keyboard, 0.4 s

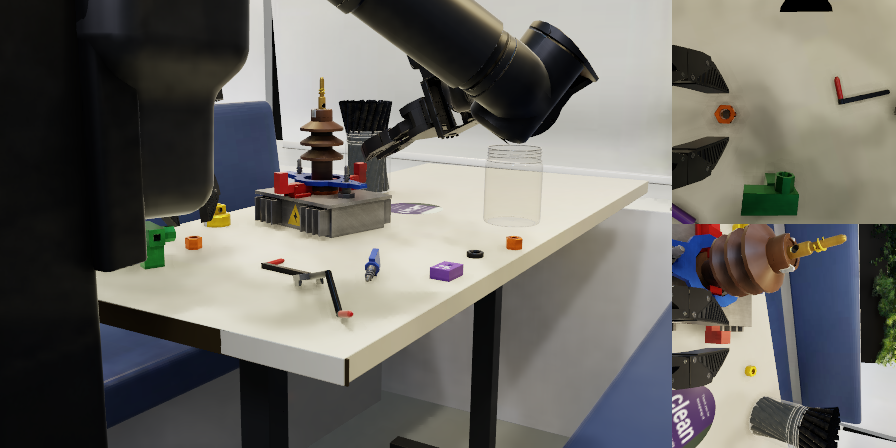R 69 168 1428, -58 46 67, 75 -2 66, 26. L -230 250 1224, 17 97 -20, -78 1 -63, 50. Camera 297, 0 21 98, 100 0 0

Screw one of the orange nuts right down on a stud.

L> d4 f22 s4 e2 j1 x11
